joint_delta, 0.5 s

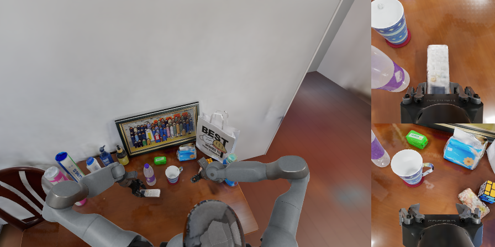R joints 31 63 -89 104 124 -26 34, 498 15 142, 36 31 -88, 62 -78 -2, 79. L joints 132 26 -53 -89 -44 -4 46, 416 337 77, 1 -41 -91, -100 -2 -1, 50. Camera -106 50 1297, 68 2 -73, 2 -100 -2

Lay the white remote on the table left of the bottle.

R509506477420551499493501 L510428503552474526491488
